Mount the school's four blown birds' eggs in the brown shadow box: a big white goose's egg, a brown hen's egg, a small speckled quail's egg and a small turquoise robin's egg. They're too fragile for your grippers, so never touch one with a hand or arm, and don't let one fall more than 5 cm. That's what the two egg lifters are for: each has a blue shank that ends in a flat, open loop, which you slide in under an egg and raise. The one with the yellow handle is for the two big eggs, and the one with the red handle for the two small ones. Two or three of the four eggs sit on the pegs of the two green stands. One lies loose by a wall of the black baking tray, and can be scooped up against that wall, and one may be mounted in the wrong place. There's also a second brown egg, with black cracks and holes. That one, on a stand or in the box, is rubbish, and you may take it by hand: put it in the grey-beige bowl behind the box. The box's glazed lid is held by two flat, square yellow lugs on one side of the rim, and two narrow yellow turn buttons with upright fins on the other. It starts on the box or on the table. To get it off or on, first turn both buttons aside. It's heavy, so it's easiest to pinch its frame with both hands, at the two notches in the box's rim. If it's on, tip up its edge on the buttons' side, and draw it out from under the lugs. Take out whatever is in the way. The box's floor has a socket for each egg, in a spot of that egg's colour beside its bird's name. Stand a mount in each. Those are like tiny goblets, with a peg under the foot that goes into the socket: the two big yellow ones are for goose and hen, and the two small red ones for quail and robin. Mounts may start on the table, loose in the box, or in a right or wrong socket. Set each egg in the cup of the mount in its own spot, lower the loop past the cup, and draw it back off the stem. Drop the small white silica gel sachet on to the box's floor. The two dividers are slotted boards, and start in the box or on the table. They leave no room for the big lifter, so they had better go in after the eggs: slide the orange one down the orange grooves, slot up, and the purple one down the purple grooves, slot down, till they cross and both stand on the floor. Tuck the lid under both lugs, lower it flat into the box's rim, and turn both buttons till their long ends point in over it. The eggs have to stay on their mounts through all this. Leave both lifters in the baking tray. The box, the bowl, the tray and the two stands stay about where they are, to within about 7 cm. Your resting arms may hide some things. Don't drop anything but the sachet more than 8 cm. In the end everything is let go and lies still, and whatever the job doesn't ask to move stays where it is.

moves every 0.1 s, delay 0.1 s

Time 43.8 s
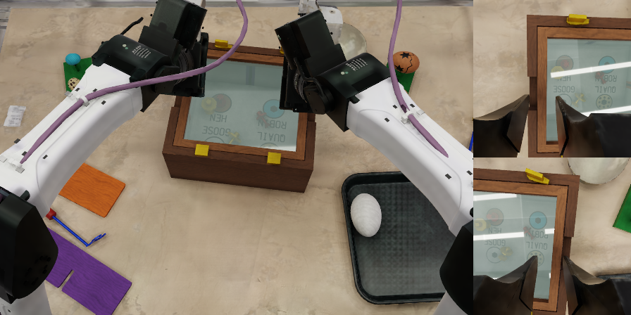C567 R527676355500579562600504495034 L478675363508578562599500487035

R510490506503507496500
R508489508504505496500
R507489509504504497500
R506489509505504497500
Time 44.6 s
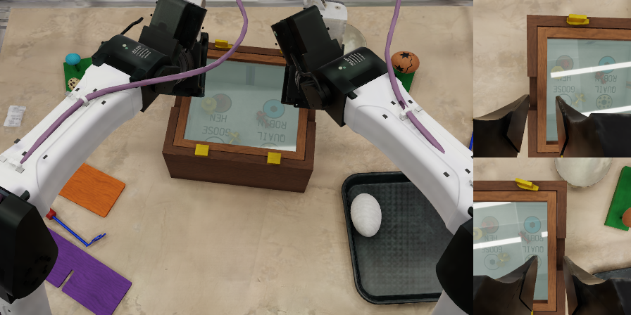C567 R529674357507577563599501488034 L478675363508578562599500487035

hold
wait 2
R500506500 L500505501
R500512500 L500510501
R502517500500500500500 L498516502
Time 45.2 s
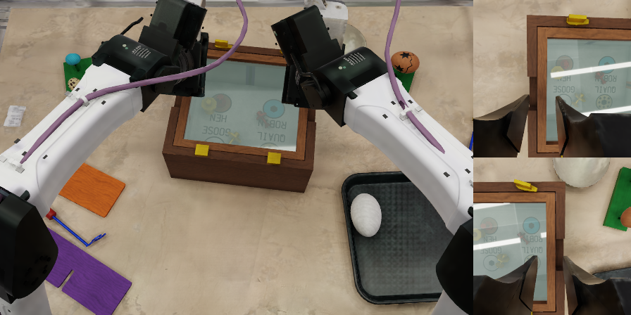C567 R530674357507577564599500488034 L478675363508577563599500487035

R503521499 L496521501
R504520499 L495523499
R504517500499501500500 L496521499
R503515501 L498519499499500501500
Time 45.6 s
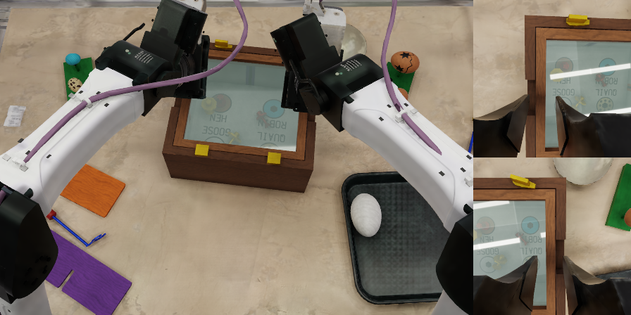C567 R530677357508577564599500488034 L478677364509577564599499487035

R503517499 L497520498
R503517498 L497520497
R504518498 L497520497
R504518499 L497520497
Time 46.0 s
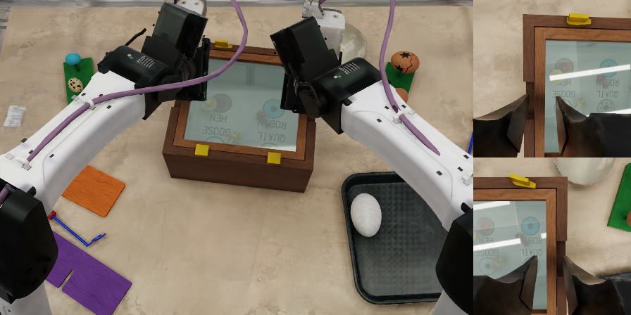C567 R529679357507576564599501488034 L479679364509576564599499487035

R503517499 L496520497
R503515499 L496518497
R503512499 L496515497
R504511498 L496513496
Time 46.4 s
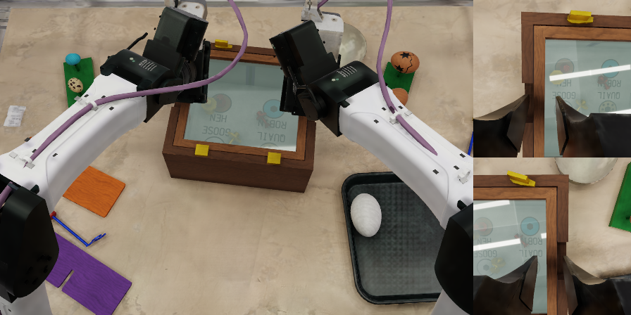C567 R529681357507576564599501488034 L479681364509576564599499487035

R504511497 L496513496
R504511497 L496513496
R503509497 L496511496
R502504499 L497507498
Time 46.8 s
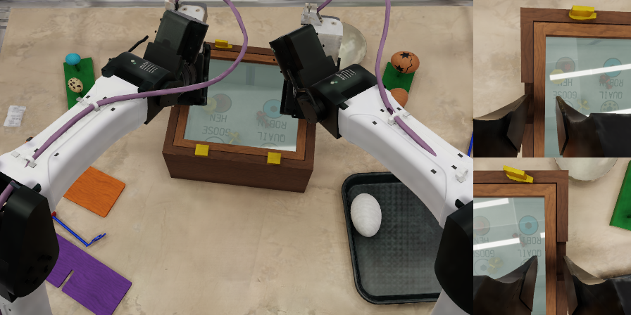C567 R530683357508577563599500488034 L478683364509577564599499487035

L498503499
L498502499
L498502499
L498502499
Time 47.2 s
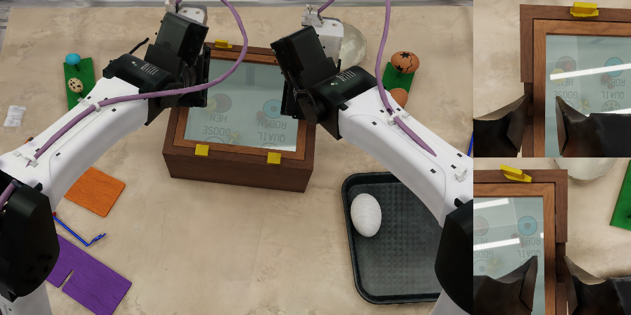C567 R530683357508577564599500488034 L478684364509577564599499487035

L498502498
L498502498
L498502498
L498502498
L498502498
L498502498
L498502498
R500500499500500500472 L498502498499500501472
R500500499500500500472 L498502498499500501472
R500500499499500500481 L498502498499500501481
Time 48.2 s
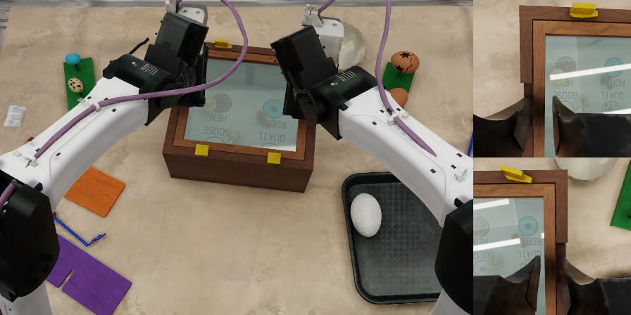C567 R530683357508577564599500487020 L478684364508576564599500487021

R500500498499499500492 L500502497498500500493
R500501498499499500492 L500502497498500500493
R500501498499499500492 L500502497499500500493
L500502497
L499502497
L500502497
L500502497
L500502497
L500502497
L500502497
L499502497
R498496498502500499490 L501498496501500500486
R497491497505499499490 L502493494504501500490
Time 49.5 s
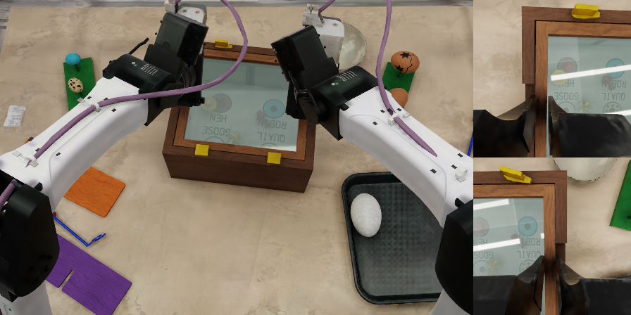C567 R530683357508577564599500488015 L478684364508576564599500488015

R497488496507499499490 L501490494506501499490
R498485497509500498490 L500487494508500499490
R498482497511500497490 L498484495510499499490
R499480497512501497490 L499482496511499499490
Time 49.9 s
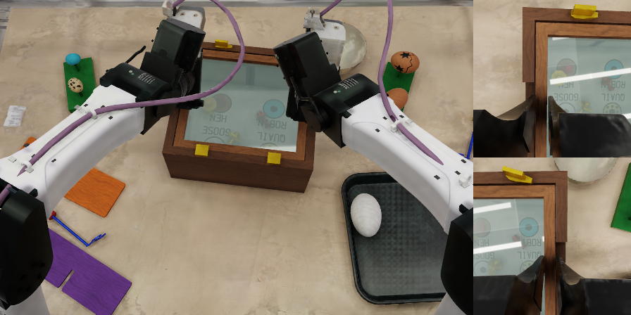C567 R530683357507574567599502488015 L478684364509573568599499487015

R499477497513500497490 L499479495512499500490
R499475497514500497490 L499477496512499500490
R499473498514500496490 L499475496513499500490
R499472499515501496490 L498474497513499500490
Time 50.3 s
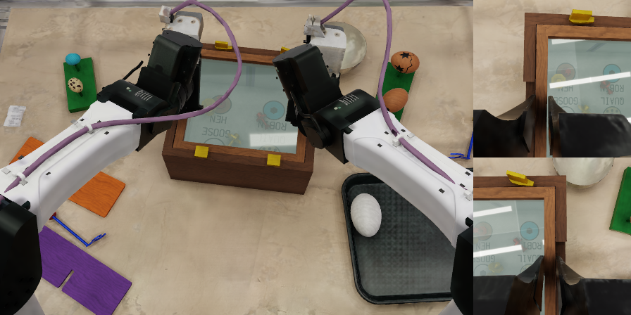C567 R530682356507568573599502488015 L478683363510567574599499487015

R499471499515501496490 L498473498513499499490
R499471500515501496490 L499473498513499500490
R499473501512500496490 L499475499511499500490
R499475501510500497490 L499478499508499500490
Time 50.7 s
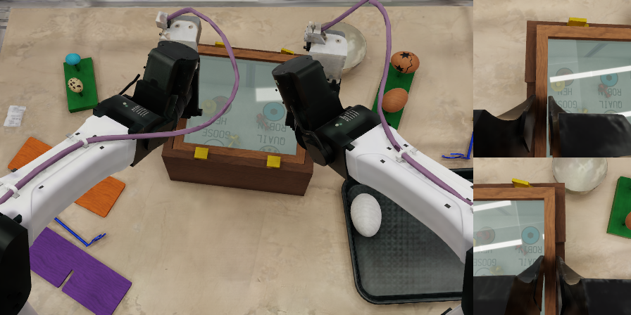C567 R530680355508561579599502488015 L478681362511560579599499487015

R499477502508500497490 L499479500506499501490
R499478502507500497490 L499480500505499501490
R499478502507500497490 L499480500505499501490
R499478502507500497490 L499480500505499501490
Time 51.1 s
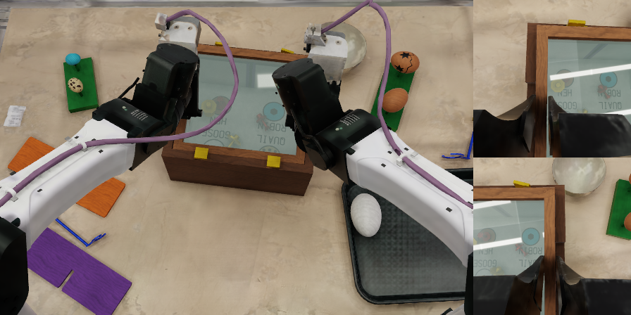C567 R530680355508560580599502488015 L478680362511559580599499487015

R499479502506500497490 L499481500505499501490
R499481502505501499490 L499483500505499500490
R499484503504501500490 L499485501504499499490
R499486503503500501490 L499489502503500499490
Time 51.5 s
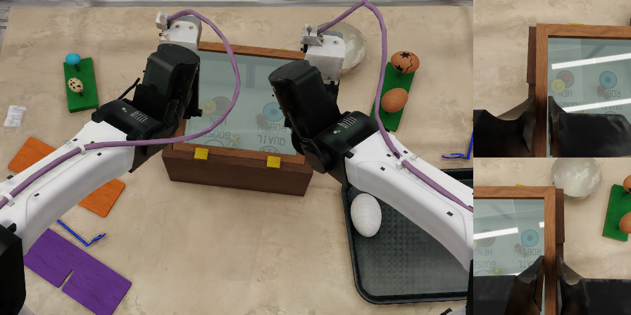C567 R530677354510557581599499488015 L478678361510557581599501487015

R499489504 L499491503
R499491504 L499494503
R499493505 L500495503
R499494505 L501496503
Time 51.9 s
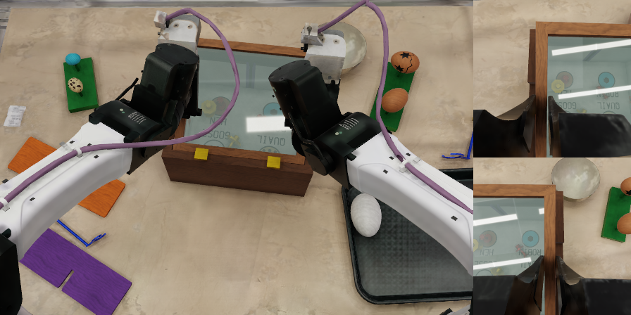C567 R530676354510556582599499488015 L478676361510557582599500487015

R499495505 L501497503
R499495505 L501497503
R499496505 L502498503
R499496505 L502498502
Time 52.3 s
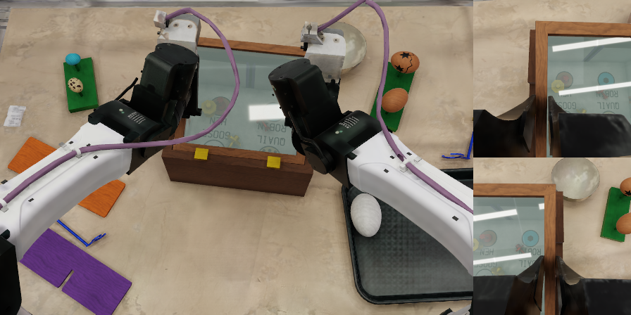C567 R530675354510557582599499489015 L478676361510556582599500487015

R498496504 L502498502
R498497504 L502498503
R497497504 L502499502
R498497504 L502499502
R498497504 L502499502
R497498503 L502499502
R497499502
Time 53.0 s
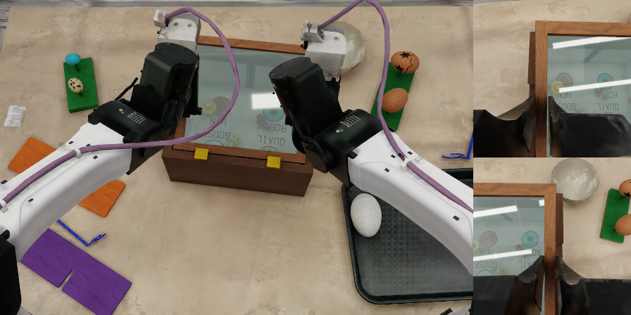C567 R530675354510556582599498489015 L478675361510556583599500487015

R497499502
R497499502
R497500501
R497500501 L501502500
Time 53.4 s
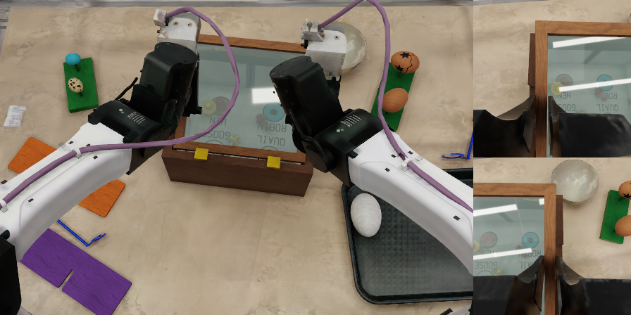C567 R530674355510556582599498489015 L478675361510555583599500487015

R500501503501501501490 L500501502500500500490
R503501505502501500490 L499501505502500500490
R505501506 L499501507
R505503507503501500490 L500502508503500500490
R506507506 L501505508503500501490
R506509503 L502508506
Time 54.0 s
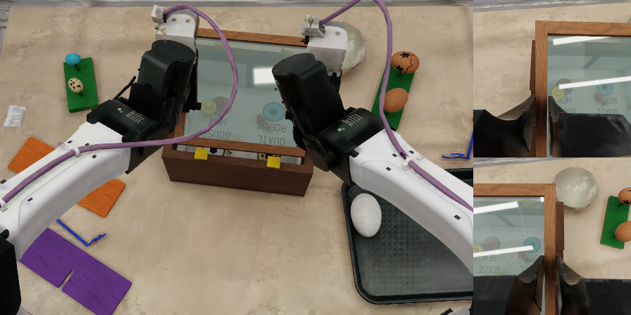C567 R530672357509553584599500489015 L478673363510552585599500488015

R506512500 L501511503
R505514497 L501514501
R505515496497502499490 L501515500
R505516496497502499490 L501516499497501501490
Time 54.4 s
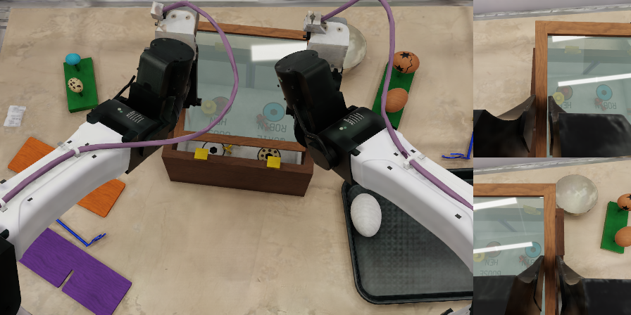C567 R530671358509551586599500489015 L478671365510549587599501488015

R505516496497502499490 L501516499497501501490
R505516496497502499490 L501516499497500501490
R505515495497502499490 L501515498496500501490
R503513496497501499490 L499513498497500501490
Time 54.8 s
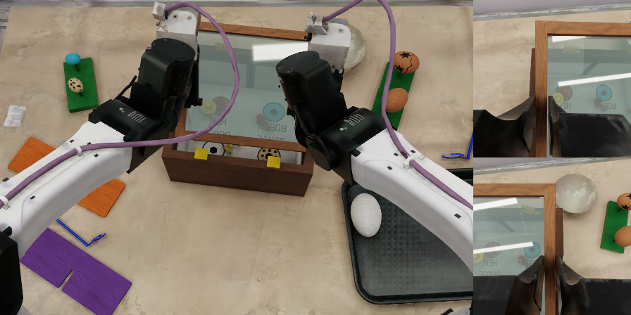C567 R530672358509551586599501489015 L478672365511549587599501487015

R502509496 L498509497
R502506497 L498507497
R502505497 L498506497
R502505497 L498506497
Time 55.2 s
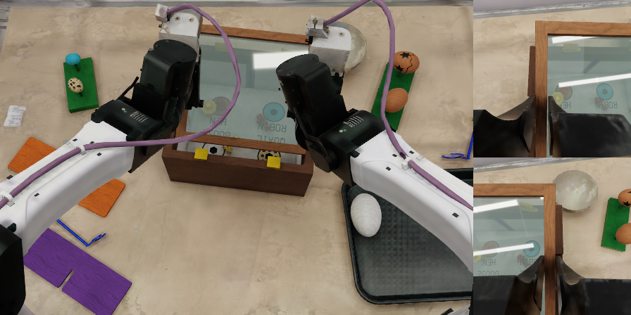C567 R531673358510551585599501488015 L479674365511550586599501487015

R502505497 L498505497
R502505497 L498505497
R502505497 L498505497
R502505497 L498505497
R502505497 L498504497
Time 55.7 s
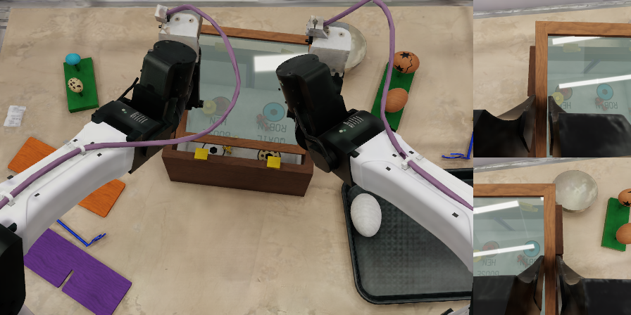C567 R531674358510551585599501488015 L479674365511549586599501487015

R502504498 L498504497
R502504498 L498504497
R502504498 L498504498
R502504498 L498504498
R502504498 L498504498
R502504498 L498504498
R501504498 L498503498
R501496499497500499490 L498497499497500500490
R500489500496500500490 L499490500496500500490
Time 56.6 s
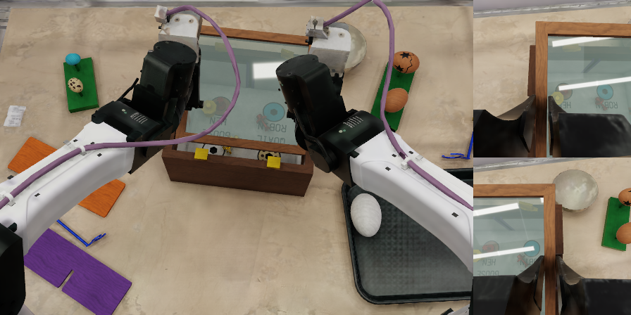C567 R531674358510552585599501488015 L478674365511550586599501487015

R500480501494500501490 L499482501495500500490
R500471503494500501490 L500472503495500500490
R499460501494500501490 L501461502496501500490
R498454498494500503490 L502454499495502500490
